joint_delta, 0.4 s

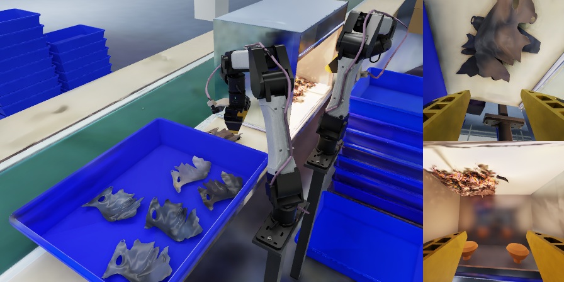R joints -97 94 81 -86 -56 77, 103 -469 230, 83 -2 -55, 0 100 -4, 94. L joints -40 119 99 -73 3 -56, 289 -65 89, -8 -1 -100, 28 -96 -2, 79. Camera -174 795 686, 46 -68 -56, -83 -56 -1

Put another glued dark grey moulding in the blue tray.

R500500500500500500501 L499523466545495494499
